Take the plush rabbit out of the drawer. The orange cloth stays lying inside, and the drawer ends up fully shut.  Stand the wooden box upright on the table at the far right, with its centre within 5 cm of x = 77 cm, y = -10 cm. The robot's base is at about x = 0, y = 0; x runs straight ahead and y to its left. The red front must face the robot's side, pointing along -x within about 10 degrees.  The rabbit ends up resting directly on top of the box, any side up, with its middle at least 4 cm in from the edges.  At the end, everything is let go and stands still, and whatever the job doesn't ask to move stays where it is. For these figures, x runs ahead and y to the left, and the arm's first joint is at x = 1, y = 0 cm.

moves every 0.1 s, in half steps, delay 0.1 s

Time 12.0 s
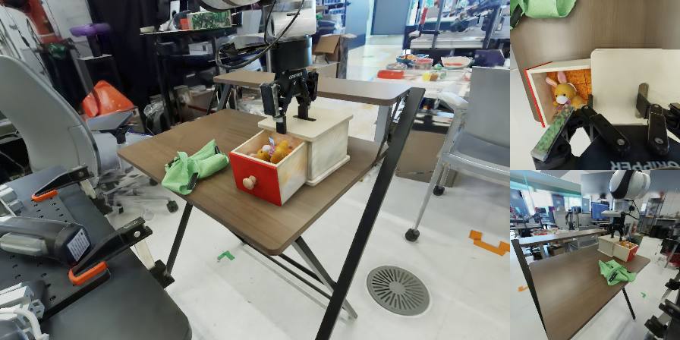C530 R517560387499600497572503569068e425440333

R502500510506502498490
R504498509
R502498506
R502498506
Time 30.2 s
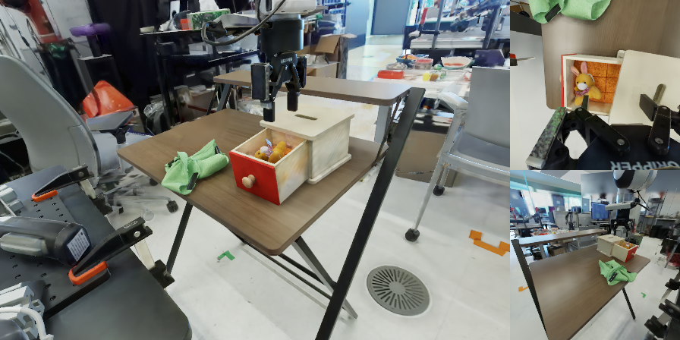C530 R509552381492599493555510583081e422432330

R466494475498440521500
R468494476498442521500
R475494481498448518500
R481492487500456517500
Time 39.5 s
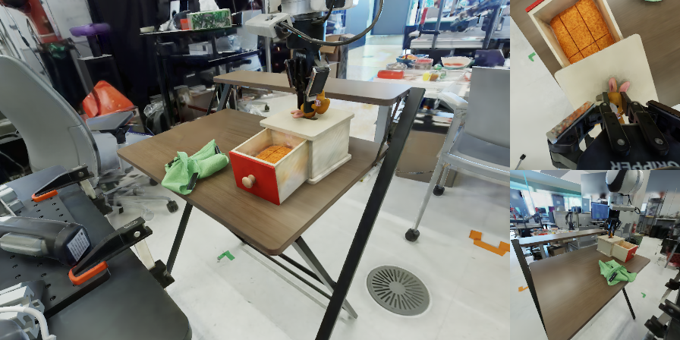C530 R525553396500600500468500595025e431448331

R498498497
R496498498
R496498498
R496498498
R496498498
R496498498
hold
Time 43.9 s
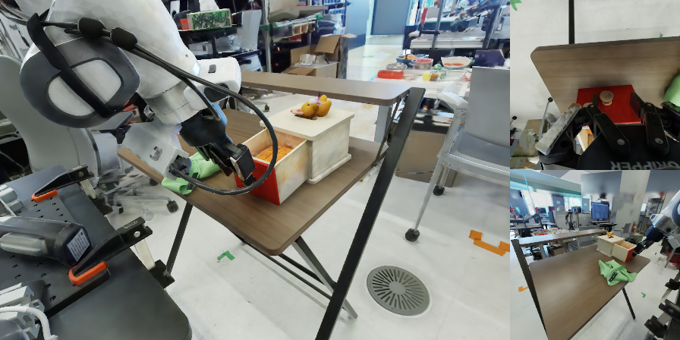C530 R489572361531591528433500574055e428424308

hold
hold
hold
hold
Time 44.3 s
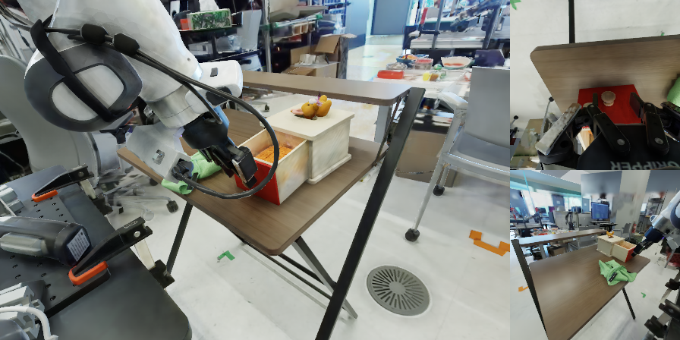C530 R490572361531591529433500574055e428425309

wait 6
R510496510
R521496522
R534498535
R540502543
R547506545
R549510546
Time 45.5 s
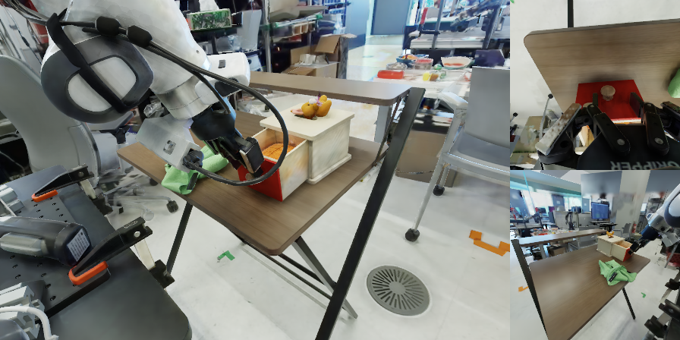C530 R494570367532590529433500574055e428425311

R552514546
R554516545
R554518545
R554518545
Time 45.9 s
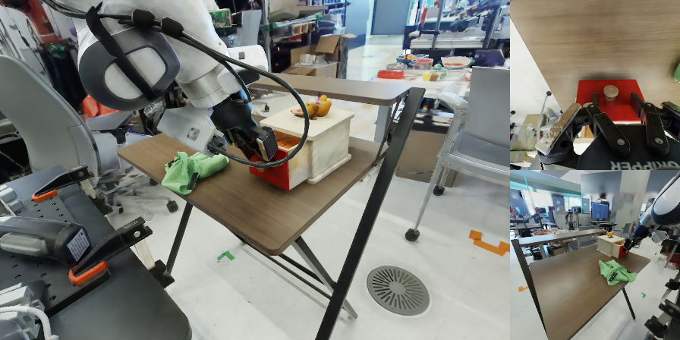C530 R501569374532590530432500574055e428428314

R553518544
R553516544
R546516538498504504500
R542518532498504504500
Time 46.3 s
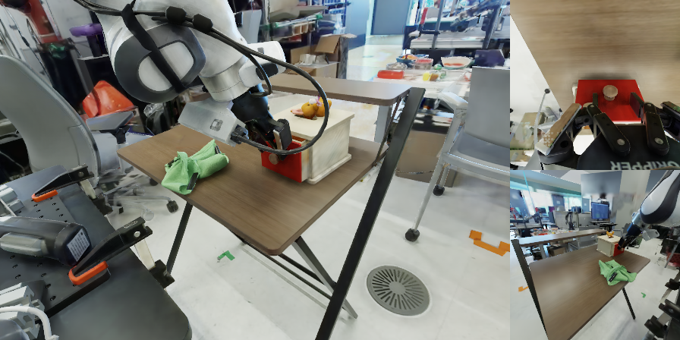C530 R508569381532590530432500573055e429431318

R532518524498506504500
R524518517498506504500
R516518508498506504500
R510518500498504504500
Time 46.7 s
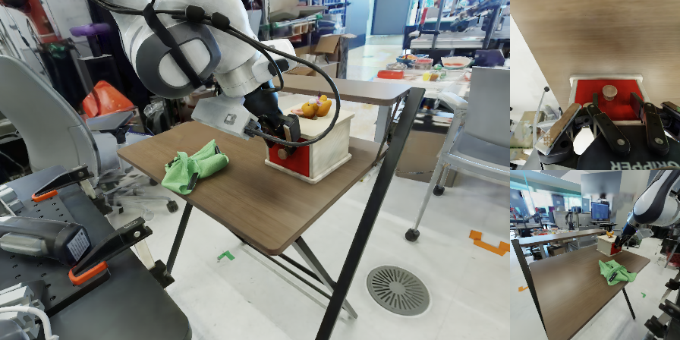C530 R511570385533590529432501573055e430433320

R508516497499504506500
R507514495499504506500
R505514497499504506500
R505514497499504506500
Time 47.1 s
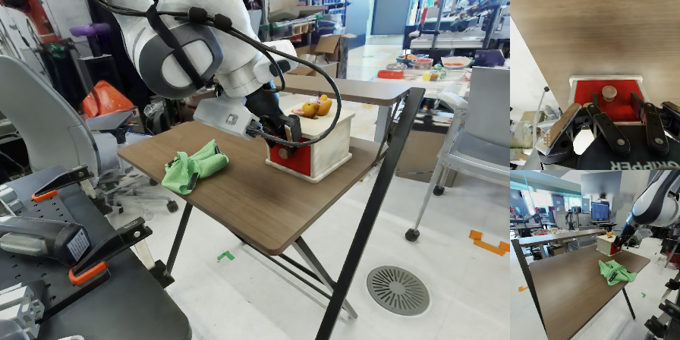C530 R512570385532590529432501573055e430434321

R505512497498504504500
R505508497
R503504498
hold
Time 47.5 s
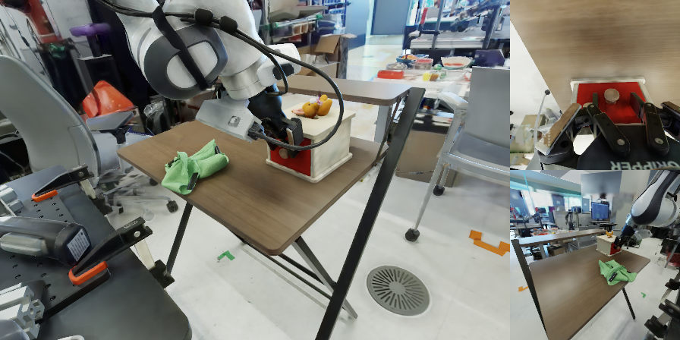C530 R512572384531591528433500575055e430435321

hold
hold
hold
hold
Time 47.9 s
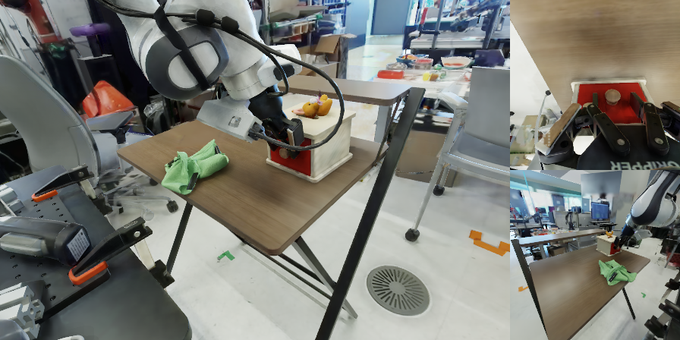C530 R512572384531591528433500575055e430435321

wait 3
R486496488
R477494477
R458480461
R441466444
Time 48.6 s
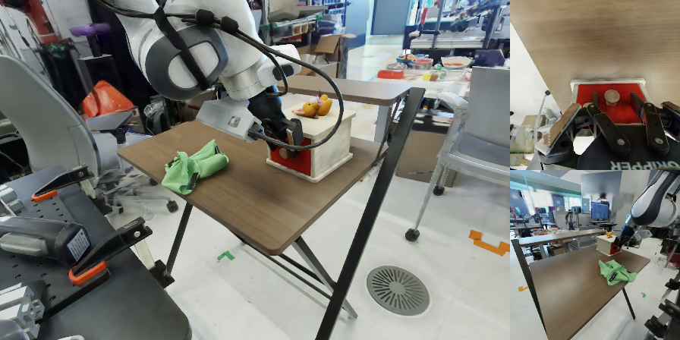C530 R511572384531591528433500574055e430434321

R435434438502500499536
R430404439502500499536
R436384447502498499532
R441374454502498499523
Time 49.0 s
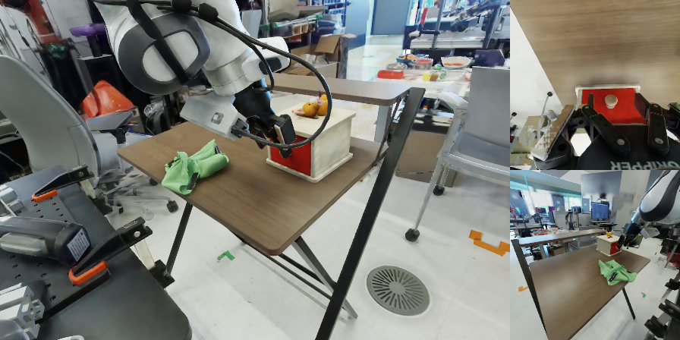C530 R506564378532591528434500575076e426426317

R444388459500498500515
R448406461498498501506
R454434466
R462454473
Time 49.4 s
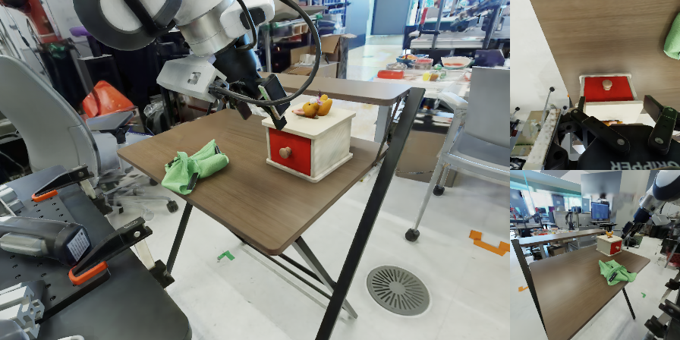C530 R502550374533590528434501575090e418416311

R468474479
R475486481
R480492485
R481494487
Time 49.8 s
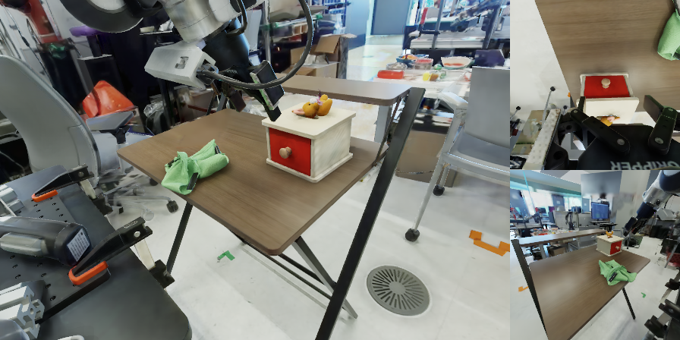C530 R501547373532590528434501575090e415413310

R483492490
R483492490
R486490490
R490492492
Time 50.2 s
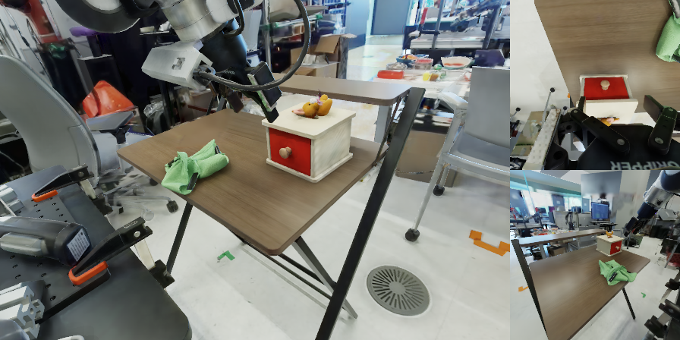C530 R499547372532591528434500575090e414412309

R494494495
hold
hold
hold
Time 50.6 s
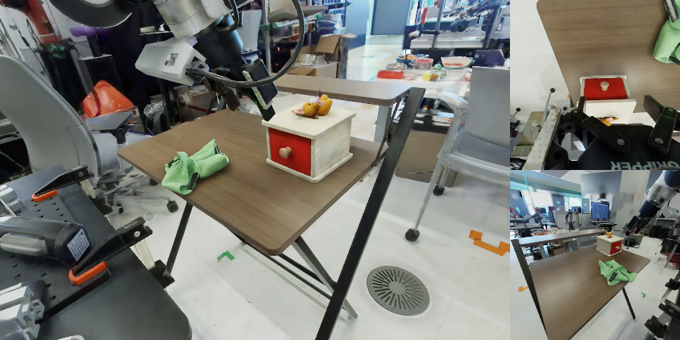C530 R498546371532591528434500575090e413411308

R504502502
R504502502
R504502502
R504502502
R504502502
R504502502
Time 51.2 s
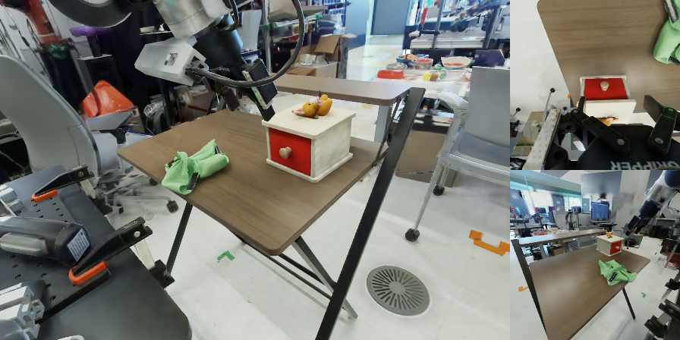C530 R498546371532591528433500575090e413411308

R504502502
R504502502
R502502503
R502502503
R502502503
R504502502
R502502503
R502502503
R502504503
R501504502
hold
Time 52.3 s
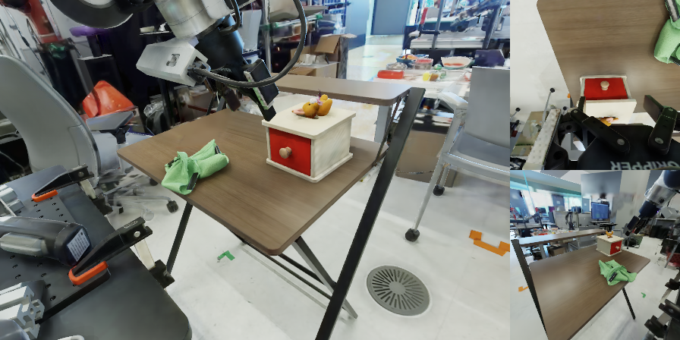C530 R498546372532591528433500575090e414411308

done
